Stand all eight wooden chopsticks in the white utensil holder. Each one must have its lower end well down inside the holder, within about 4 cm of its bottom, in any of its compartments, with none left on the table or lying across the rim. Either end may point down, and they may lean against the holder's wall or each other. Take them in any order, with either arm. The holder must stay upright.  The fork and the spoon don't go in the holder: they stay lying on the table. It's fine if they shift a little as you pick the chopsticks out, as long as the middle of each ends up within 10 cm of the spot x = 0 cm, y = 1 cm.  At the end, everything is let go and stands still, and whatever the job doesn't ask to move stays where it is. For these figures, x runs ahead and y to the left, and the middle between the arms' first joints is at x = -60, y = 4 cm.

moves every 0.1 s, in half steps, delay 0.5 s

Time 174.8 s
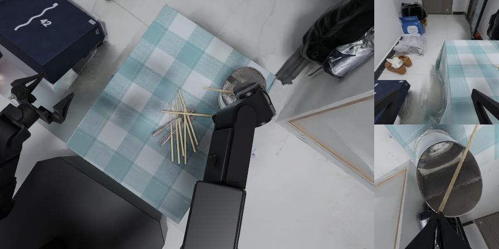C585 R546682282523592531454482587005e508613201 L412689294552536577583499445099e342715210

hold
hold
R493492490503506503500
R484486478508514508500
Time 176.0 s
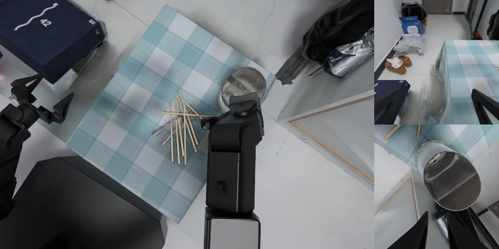C585 R540678272522590537484466593024e519619185 L412689294552536577583499445099e342715210

R464550396518554547500
R443546413522548552500
R440562415516546554500
R448570414515546555500
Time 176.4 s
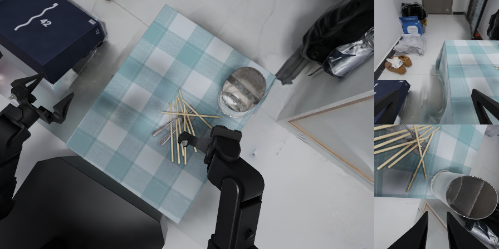C585 R523685257506586551534450579024e525650162 L412689294552536577583499445099e342715210

R458578431511542552500
R460588441509538551500
R480566469507526536500
R485548489503514523500
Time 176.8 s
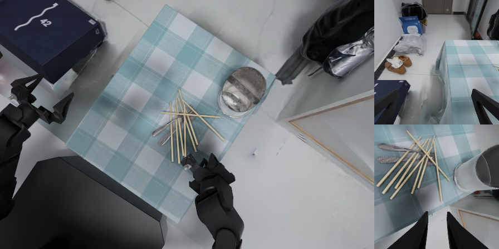C585 R515696240499578563580463547024e521666134 L412689294552536577583499445099e342715210

R501516506504508509500
R509508501500506504500
R508506494
R507504497
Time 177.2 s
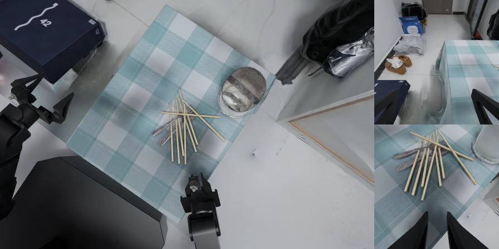C585 R507712227492571570598493519024e512676117 L412689294552536577583499445099e342715210

R507504497
R507504497
R505504496
R503502497
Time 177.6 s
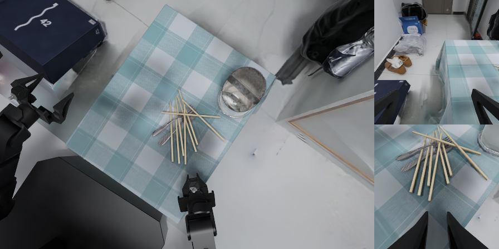C585 R505715228490568572599499515024e509680115 L412689294552536577583499445099e342715210

hold
hold
hold
R511500506500498500507
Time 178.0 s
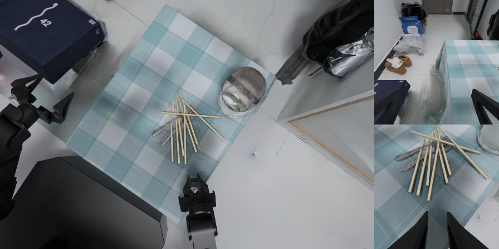C585 R506715228490568572599499515024e509680115 L412689294552536577583499445099e342715210

R523500514500498500507
R556498535501486497500
R580490555503474497500
R616494568500462496500
R627502568499450498500
R628508570496460500500
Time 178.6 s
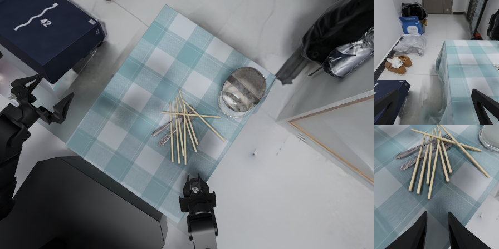C585 R507717227489569572599501515029e510679117 L412689294552536577583499445099e342715210

R617510565494464502500
R594504553494478502500
R572492541492490508500e518410634
R544490522493500505500
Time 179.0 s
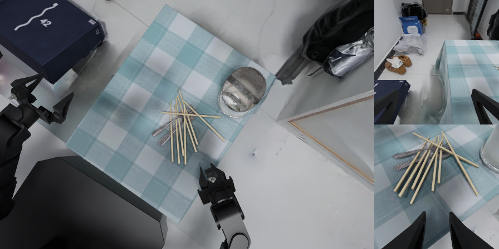C585 R518715236471567568591498541031e517673130 L412689294552536577583499445099e342715210

R517502504494502501500
R499512494
R497508497
R496504500
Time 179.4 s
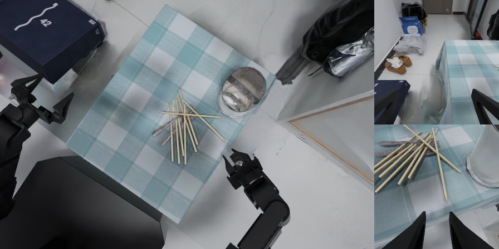C585 R535716246458567561581497559031e522663155 L412689294552536577583499445099e342715210

R494504501
R496504500
R496502502
R496502502
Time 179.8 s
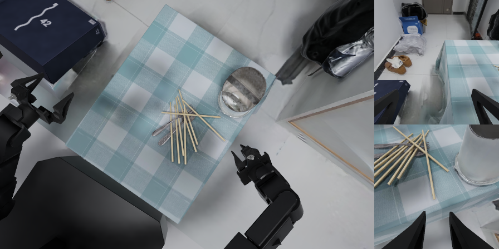C585 R539715248458568560582499558031e523656163 L412689294552536577583499445099e342715210

hold
hold
hold
hold
R493506505
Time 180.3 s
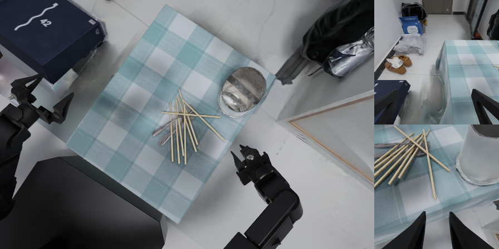C585 R539715248458568560581499558031e523656163 L412689294552536577583499445099e342715210

R489514511
R472530525
R463546535503500501500
R461552532
R473548523
R488532514
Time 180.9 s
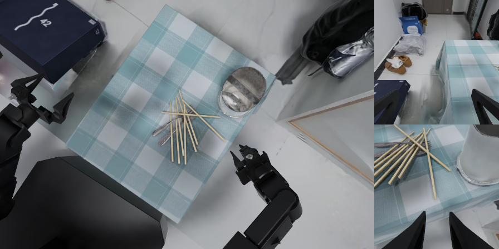C585 R538716248458568559581499558031e523657164 L412689294552536577583499445099e342715210

R495522509
R501508506
R502502504
R505496502
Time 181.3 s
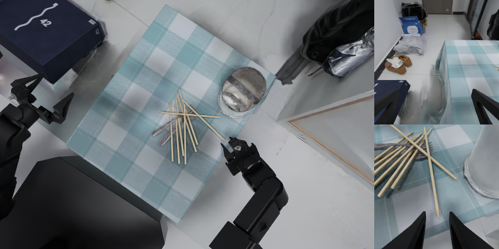C585 R532724254457567560581499559031e520660169 L412689294552536577583499445099e342715210

R505496502
R505496502
R505496502
R505498502
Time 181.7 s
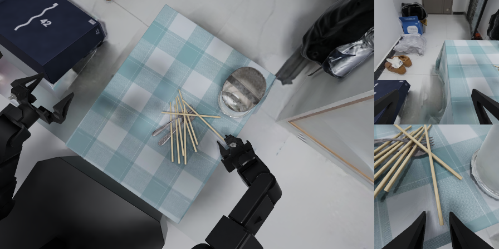C585 R530728256457567560581500559031e519661172 L412689294552536577583499445099e342715210

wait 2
R500494504
R500494504
R500494504
R500494504
R500494504
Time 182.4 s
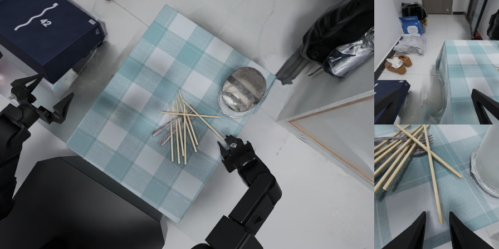C585 R530728255457568560581500558031e519661172 L412689294552536577583499445099e342715210

R500496504
hold
hold
hold
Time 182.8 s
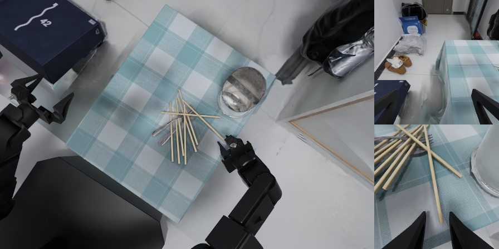C585 R530728255457568560581500558031e519661172 L412689294552536577583499445099e342715210

hold
hold
R496508506
R493518514
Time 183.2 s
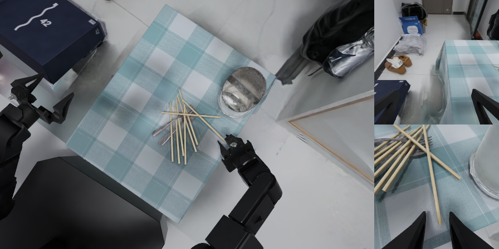C585 R530728256457568560581499558031e518661173 L412689294552536577583499445099e342715210

R490522513
R492518508
R502512499
R505508496
R503504497498502501495
R501504497500500500495
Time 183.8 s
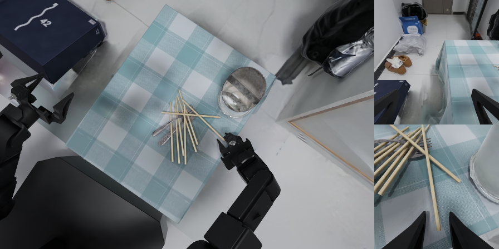C585 R529729258457567561581499559031e518660175 L412689294552536577583499445099e342715210

R501504497500500500495
R501506497497500499495
R501504497498500501495
R501502497500500500495
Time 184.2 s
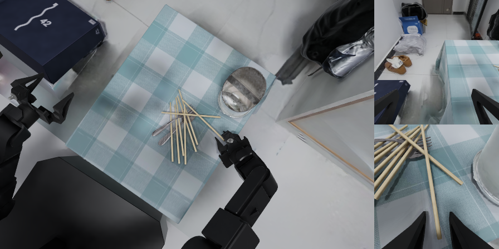C585 R529730259457567560581499559030e517660178 L412689294552536577583499445099e342715210

R500504496499500498495
R501502497500502500495
R501504497501502502495
R498504496501500502495
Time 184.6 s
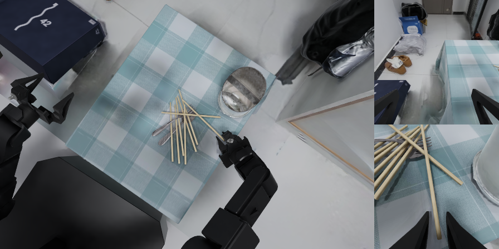C585 R529731259457567561581499559021e517660178 L412689294552536577583499445099e342715210

R499504494498500501495
R501506493498500501495
R498504496500500500495
R500506496
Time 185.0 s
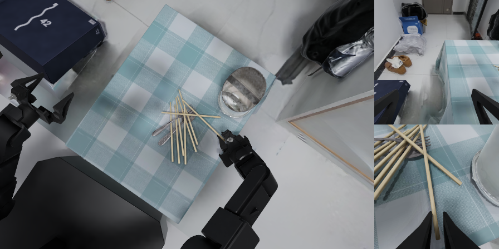C585 R529730260457567560581499559014e517660178 L412689294552536577583499445099e342715210

R497504497
R498506496
R498506496
R498506496498500501508
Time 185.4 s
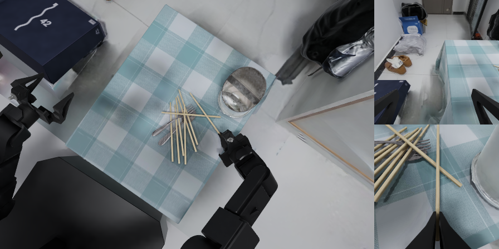C585 R528730260457567561581499559004e517660178 L412689294552536577583499445099e342715210

R497504497
hold
hold
R499504498
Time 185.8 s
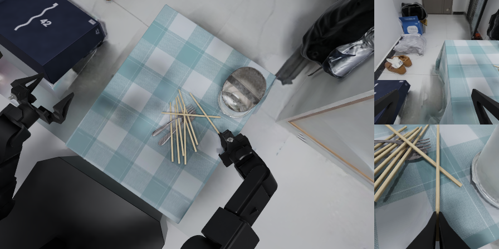C585 R528730260457567561581499559003e517660178 L412689294552536577583499445099e342715210

R499504498
hold
hold
hold
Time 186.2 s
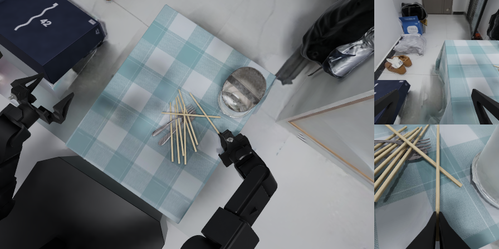C585 R528730260457567561581499559003e517660178 L412689294552536577583499445099e342715210

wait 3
R501484497500500500490
R501466497
R506420504506496484498
R518370516514492466498
R521324534526480443498
R523308549528472427498
R518310553521464417498
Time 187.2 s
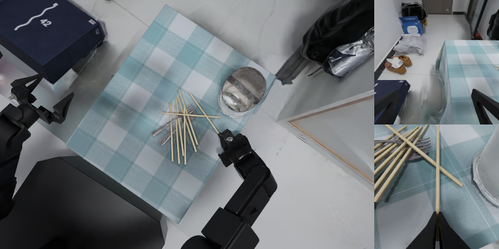C585 R528730259457568559581501558003e517661176 L412689294552536577583499445099e342715210

R526308556515466413498
R527318554507464414498
R525332548500464418498
R527336549491466419498
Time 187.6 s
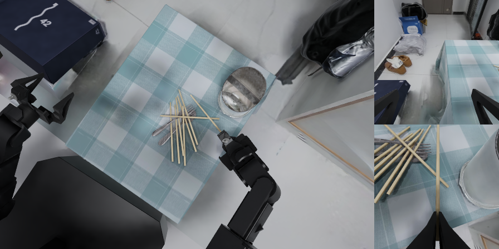C585 R531715258472577557575480564003e521661165 L412689294552536577583499445099e342715210

R523338553486464421498
R524336561476466423498
R521336569470466426498
R534346575470472435498
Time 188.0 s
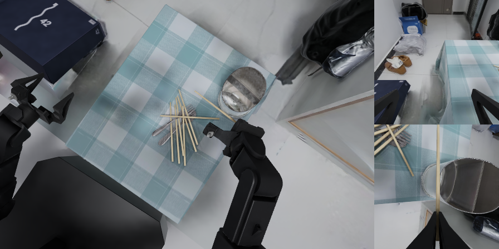C585 R537688266507583555535446577003e525646168 L412689294552536577583499445099e342715210

R557362567470482441498
R557402547480494458498
R545430533492500475498
R525452518500500489498
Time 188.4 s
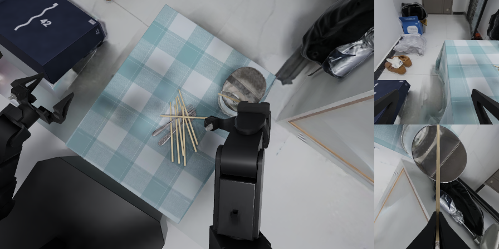C585 R545663273538580547486455588003e522620180 L412689294552536577583499445099e342715210

R517460504502504495498
R497462508
R492462512505498496498
R490462513505496496498
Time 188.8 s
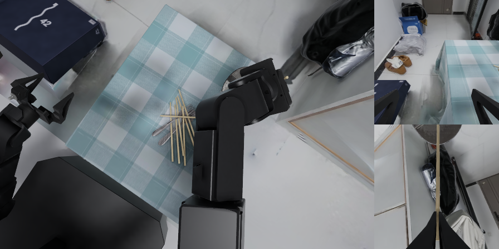C585 R552645285557572539462481591003e507598197 L412689294552536577583499445099e342715210

R491462510505496496498
R493468509506498498498
R494482507
R493496505
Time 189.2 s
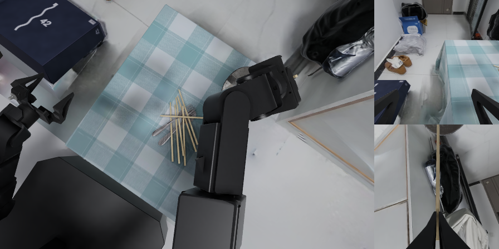C585 R556645285559572536464484592003e505597199 L412689294552536577583499445099e342715210

R494498502
hold
hold
hold
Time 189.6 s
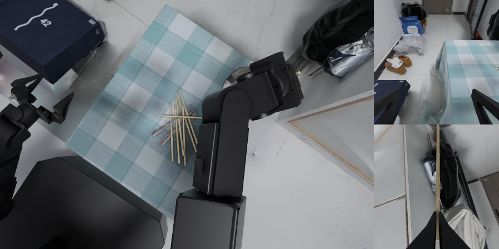C585 R556640286560570537463483591003e504595199 L412689294552536577583499445099e342715210

hold
R500508500
R501518502
R503532503
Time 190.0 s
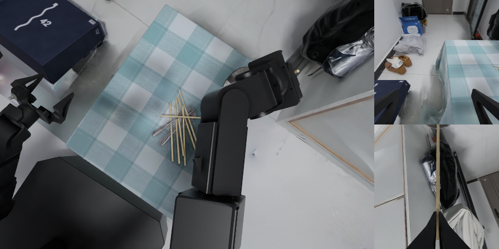C585 R555640286560570538463482591003e504595199 L412689294552536577583499445099e342715210

R503546503
R503560501
R499564503
R496558502
R494556502
R493558503
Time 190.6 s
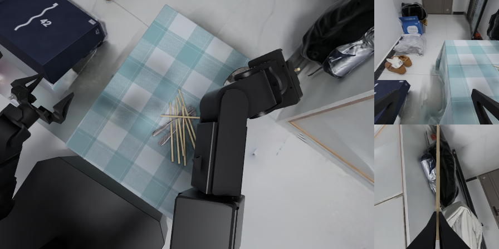C585 R555640287561569539462482591003e504596199 L412689294552536577583499445099e342715210

R491560504
R487576505
R484588509
R482610510
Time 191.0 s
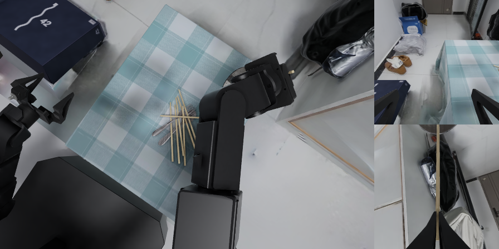C585 R555647288561569539462482591003e505600200 L412689294552536577583499445099e342715210

R481622512
R484618509
R485608506
R494576501
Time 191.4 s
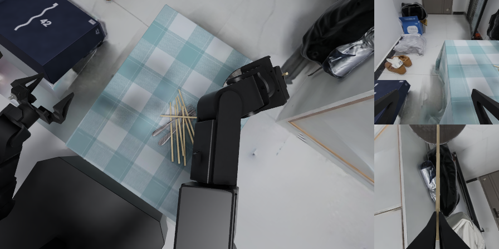C585 R554655289562568539462482591003e505606202 L412689294552536577583499445099e342715210

R497554497
R500530496
R500522496
R498522496
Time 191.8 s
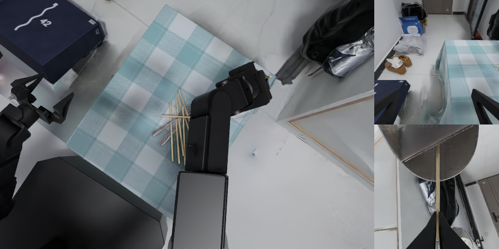C585 R551674293561569540461482590003e504616206 L412689294552536577583499445099e342715210

R498522496
R496522495
R498522494
R498518496
